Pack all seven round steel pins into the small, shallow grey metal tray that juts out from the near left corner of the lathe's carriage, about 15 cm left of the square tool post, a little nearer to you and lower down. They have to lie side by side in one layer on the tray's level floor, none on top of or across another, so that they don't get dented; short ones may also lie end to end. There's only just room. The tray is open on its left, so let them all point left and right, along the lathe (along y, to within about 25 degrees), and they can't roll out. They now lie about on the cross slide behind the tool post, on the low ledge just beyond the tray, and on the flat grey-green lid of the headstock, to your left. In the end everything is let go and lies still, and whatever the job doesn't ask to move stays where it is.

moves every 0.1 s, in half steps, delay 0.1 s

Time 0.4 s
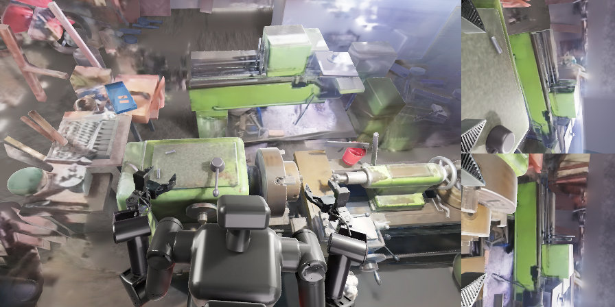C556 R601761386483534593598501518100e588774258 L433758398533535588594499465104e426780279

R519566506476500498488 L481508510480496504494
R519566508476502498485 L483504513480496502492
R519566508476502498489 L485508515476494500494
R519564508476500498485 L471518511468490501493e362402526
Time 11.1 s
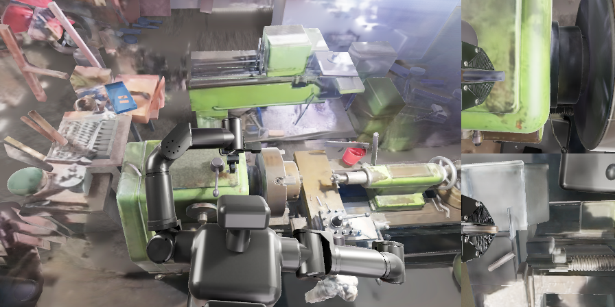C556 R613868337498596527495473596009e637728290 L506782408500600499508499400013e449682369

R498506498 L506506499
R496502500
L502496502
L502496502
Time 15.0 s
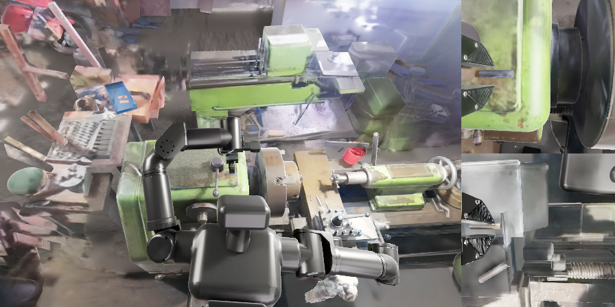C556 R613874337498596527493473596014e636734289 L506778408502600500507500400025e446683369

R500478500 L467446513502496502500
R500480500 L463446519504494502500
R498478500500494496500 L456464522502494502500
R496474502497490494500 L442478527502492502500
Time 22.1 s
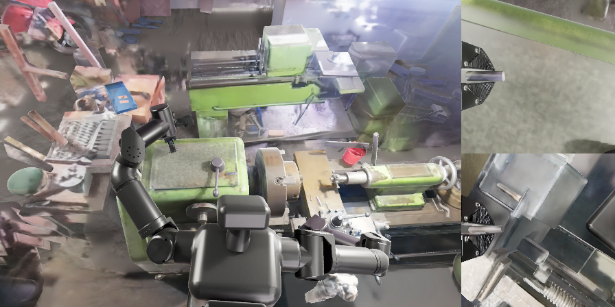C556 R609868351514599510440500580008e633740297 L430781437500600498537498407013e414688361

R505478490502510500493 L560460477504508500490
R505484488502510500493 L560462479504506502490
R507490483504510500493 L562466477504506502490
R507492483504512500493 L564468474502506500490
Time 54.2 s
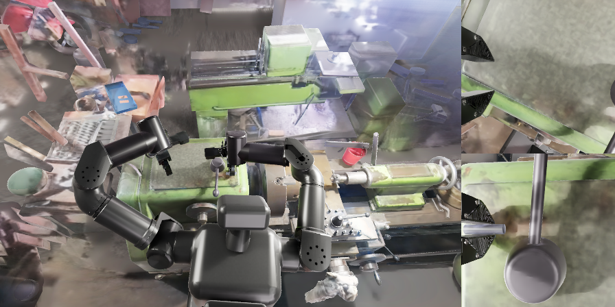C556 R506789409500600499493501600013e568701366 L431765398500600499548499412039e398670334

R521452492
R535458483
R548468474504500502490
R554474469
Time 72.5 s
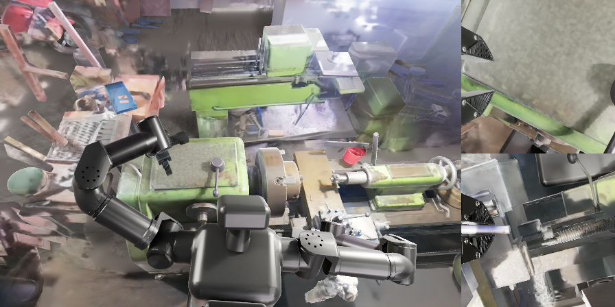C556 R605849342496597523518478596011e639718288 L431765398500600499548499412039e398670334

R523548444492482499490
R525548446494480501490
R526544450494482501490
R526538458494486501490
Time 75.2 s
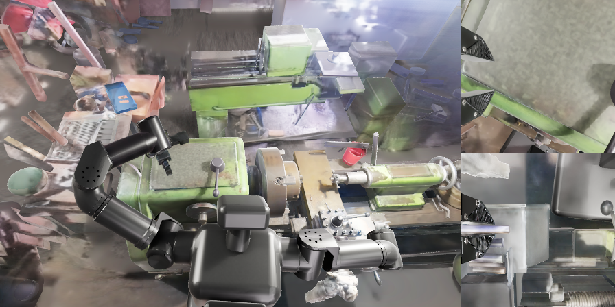C556 R615876323491599513494486599011e637728300 L431765398500600499548499412039e398670334

R502510498
R500508498
R498504504500500500514
R499502510500500500506
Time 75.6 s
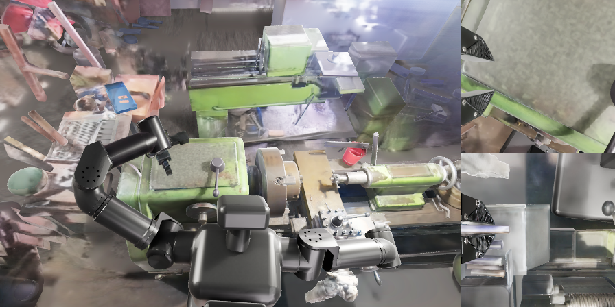C556 R615877323491599513494486599011e636730301 L431765398500600499548499412039e398670334

R501500514
R499500516
R499498514
R499498508
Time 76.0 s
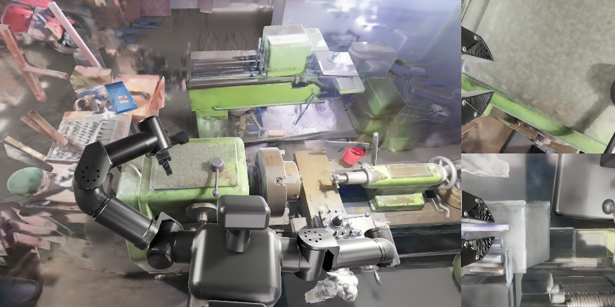C556 R615878325491599513494487599017e636730302 L431765398500600499548499412039e398670334

R501498506
R500500504
R500500504
R500498504
R500498504
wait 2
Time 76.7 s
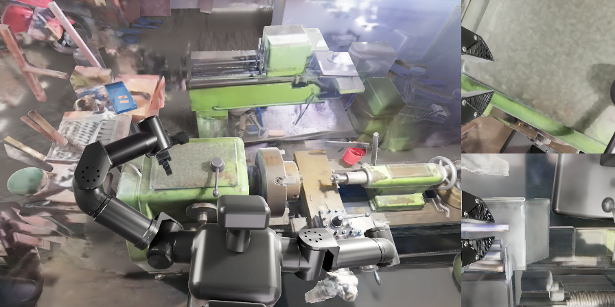C556 R615878325491599513494486599017e636730302 L431765398500600499548499412039e398670334

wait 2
R502480500
R502458500
R485440515504508498504
R468430529510514497500
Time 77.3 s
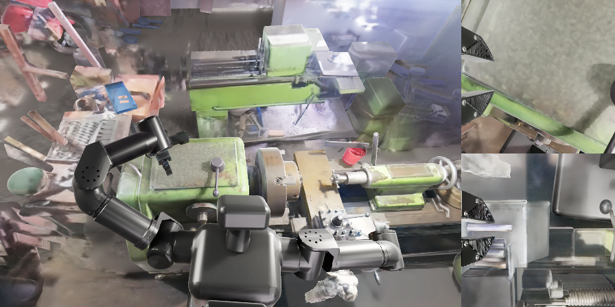C556 R615872325492599513494487599017e637726298 L431765398500600499548499412039e398670334

R448424553512520501513
R449422565512528501511
R453422582514530503508
R459424586512530505500
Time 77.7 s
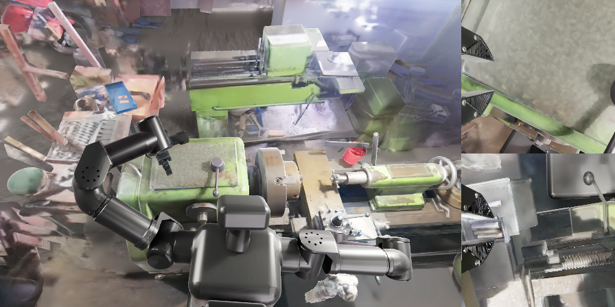C556 R607858335496598521511480597028e639720291 L431765398500600499548499412039e398670334

R476430590508528505500
R484432594508528505500
R498438593506528505500
R502444590504526506500
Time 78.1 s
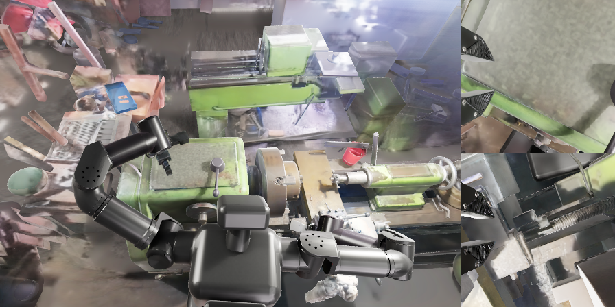C556 R603844351498597525533477592030e639718292 L431765398500600499548499412039e398670334

R511452585503526506500
R517458579501524506500
R516474551500514502500
R518478551500514502500
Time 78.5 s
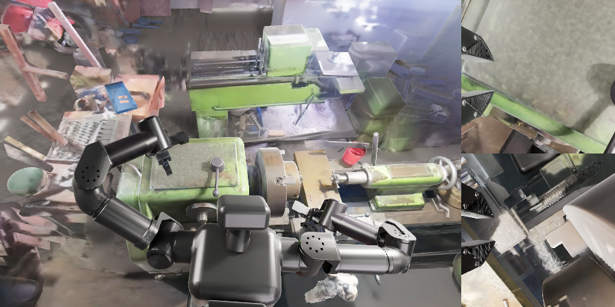C556 R605836365498597526549479584030e639718297 L431765398500600499548499412039e398670334

R524478550496522504500
R538474569496526504500
R540478567496526504500
R548484564494528504500e493512535
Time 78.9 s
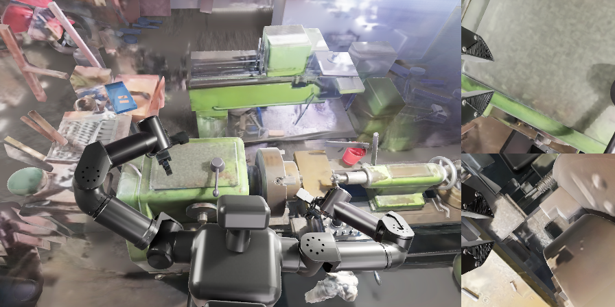C556 R610832375498597522563484576030e638717303 L431765398500600499548499412039e398670334

R551488560494528504500e491516537
R554504548492530503500
R558512539488530503500
R560516539490528501500
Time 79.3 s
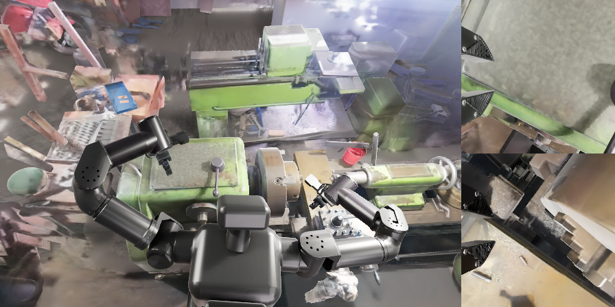C556 R620830386499598517577490562030e636720310 L431765398500600499548499412039e398670334

R563518537492530501500
R561526527492530501500
R564534521490528499500
R559542511490526497500
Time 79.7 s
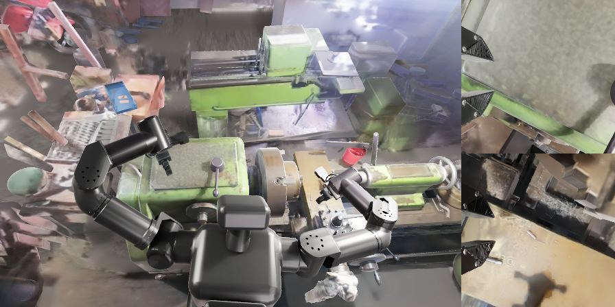C556 R633834393501599511589493546030e633723320 L431765398500600499548499412039e398670334

R559546509492526497500
R552548502492522497500
R542544498494518497500e472540528
R528536496496514496500e477536518
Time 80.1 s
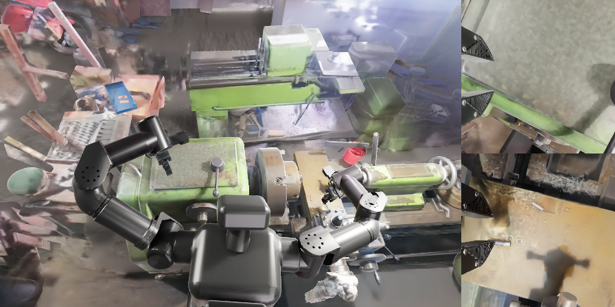C556 R644842395505600506595493531030e627728329 L431765398500600499548499412039e398670334

R517534492496512498500
R515530493498508498500
R514524497498506498500
R512520495
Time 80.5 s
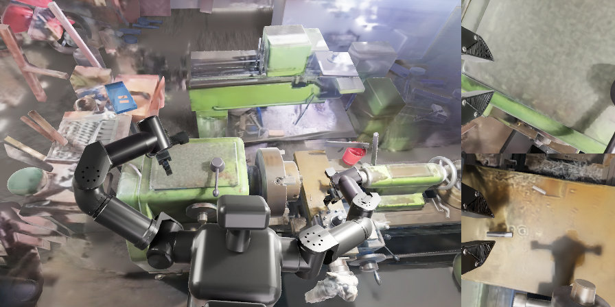C556 R649847395507600503597492524030e624733332 L431765398500600499548499412039e398670334

R506516497500502500500
R505516494
R506516496498502498500
R504518498
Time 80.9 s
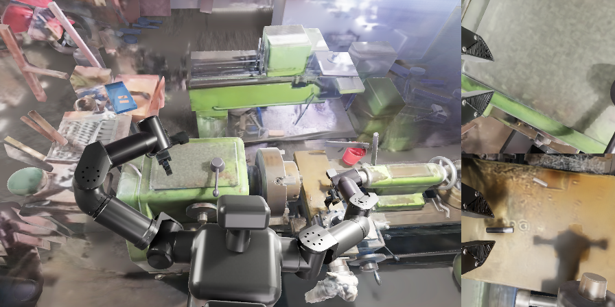C556 R651850394508600503597492522030e622735333 L431765398500600499548499412039e398670334

R502518498498502500500
R503514494
R502508496
R500504496
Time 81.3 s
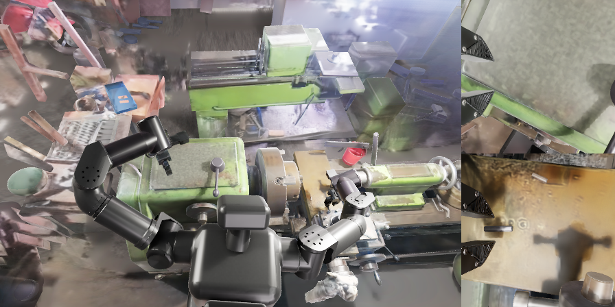C556 R651852394508600502598492521030e620737335 L431765398500600499548499412039e398670334

R500504498
R498504498
R500504498
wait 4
R500514500500500500496
R500524502
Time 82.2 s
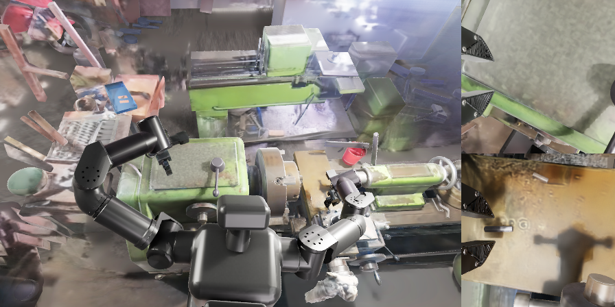C556 R651853394508600502597492521030e620737335 L431765398500600499548499412039e398670334

R500522498
R502518498500498500492
R504516500500498500492
R502516498500500500494
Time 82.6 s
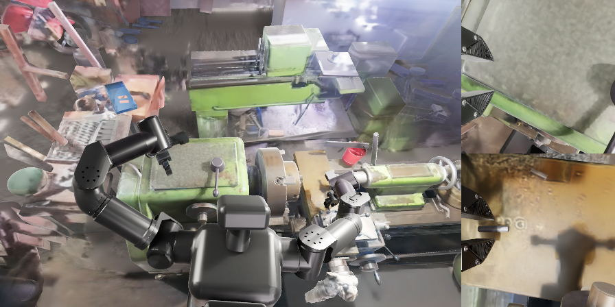C556 R652857395508600502597492522023e617740336 L431765398500600499548499412039e398670334

R500512498
R500512498
R500512502
R500508500
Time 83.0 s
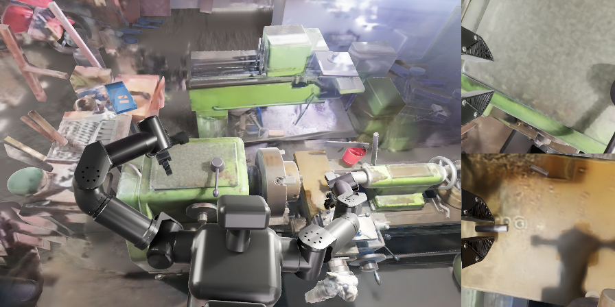C556 R652859394508600502597492521019e615742337 L431765398500600499548499412039e398670334

R502506500
R502504500500500500481
R500502500500500500481
R500500498500500500488
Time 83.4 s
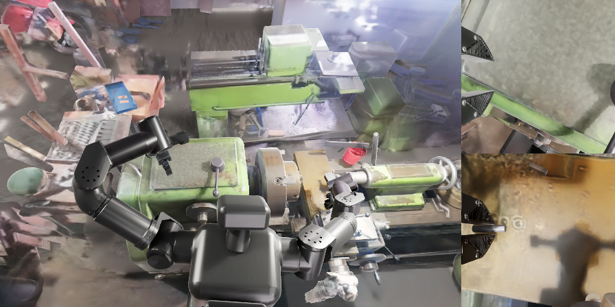C556 R652860395508600502597492521011e614743338 L431765398500600499548499412039e398670334

R500500498500500500492
R500500500500500500492
R500500500500500500492
hold
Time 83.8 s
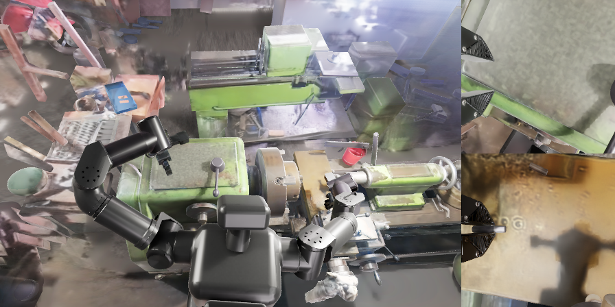C556 R652860394508600502597492522009e615742337 L431765398500600499548499412039e398670334

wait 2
R494480501
R492460499
R477438508504492502492
R459428512506484501492
R434422508508476501492
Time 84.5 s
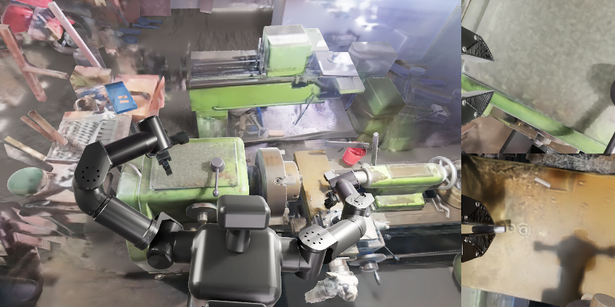C556 R648853393508600503596492525009e622736332 L431765398500600499548499412039e398670334

R424418504510472501492
R419420495510470503492
R421426489512468501492
R428440480512470499492
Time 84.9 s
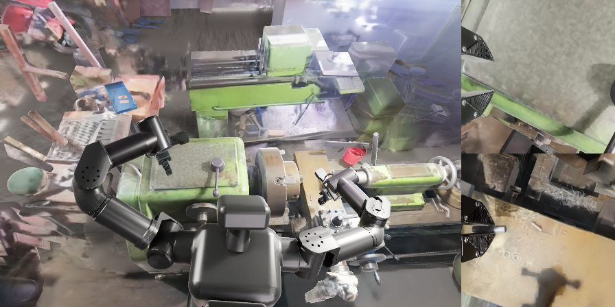C556 R633838392506599510590491543009e631727321 L431765398500600499548499412039e398670334

R434450476510472499492
R443460469510474497492e518486450
R447466466510474495492e516488450
R450480450508476495492
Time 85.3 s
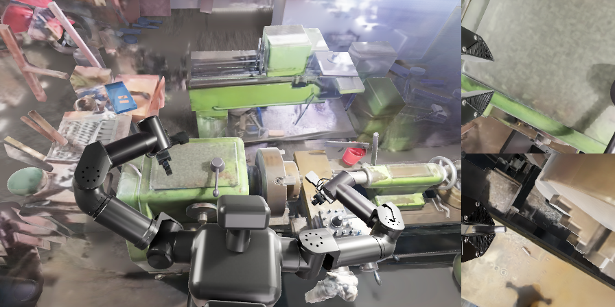C556 R620828387504598519579485559009e636722311 L431765398500600499548499412039e398670334

R453486446508474495492
R461494441506474496492
R464502435503476494492
R472510430503476494492
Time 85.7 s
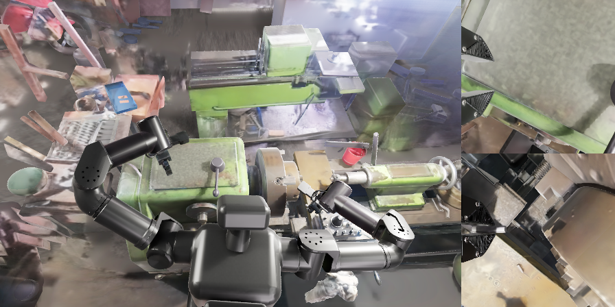C556 R611826377505597525566479572009e638718302 L431765398500600499548499412039e398670334

R474514430501476494492
R482522425499478494492
R486526429500480496492
R494532424498482496492
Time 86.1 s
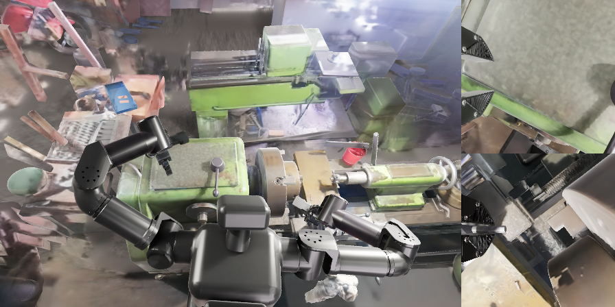C556 R607828364505596528552474581009e639716294 L431765398500600499548499412039e398670334

R498536426496480494492
R502540428494480495492
R502542428492482497492
R508544429492484497492
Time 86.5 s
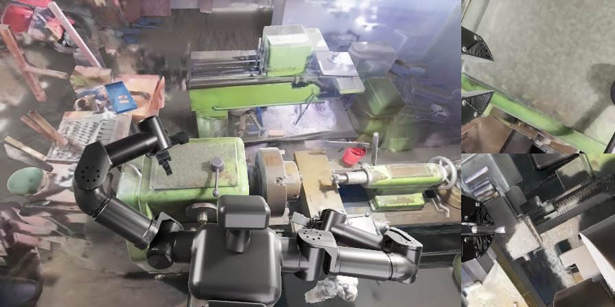C556 R606835351505596527539473588009e639714288 L431765398500600499548499412039e398670334

R512544433490484497492
R518546434490482495492
R519548438490482495492
R521552438486482497492
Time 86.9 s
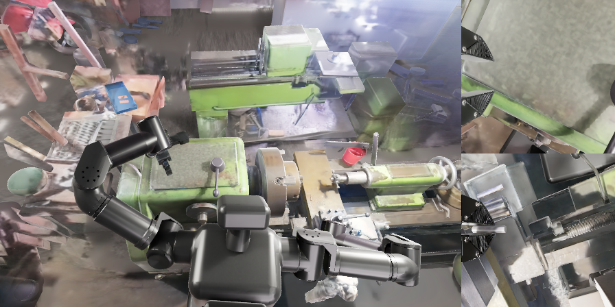C556 R609844340504597523526477594009e639714287 L431765398500600499548499412039e398670334

R521552444486482499492
R526554448486482499492
R526556450486480499492
R526552458486480499492
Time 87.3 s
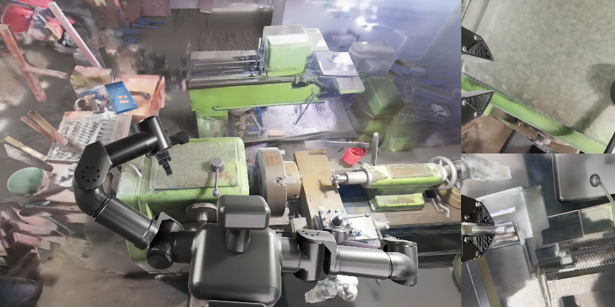C556 R613854329502599514512485598009e639716288 L431765398500600499548499412039e398670334

R523546466486484499492
R518536478488488501492
R515530485490488501492
R515526489494490501492
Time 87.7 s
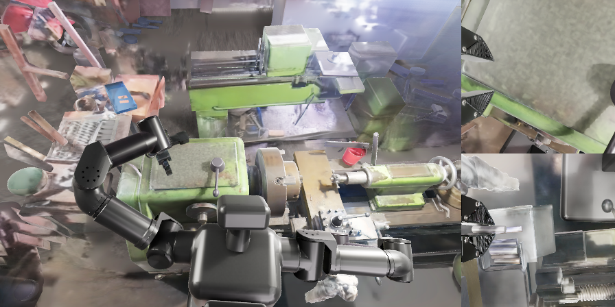C556 R617862323501600506501494600009e639720290 L431765398500600499548499412039e398670334

R509522491494492501492
R509518491494494501492
R506514497
R506512497498498500492
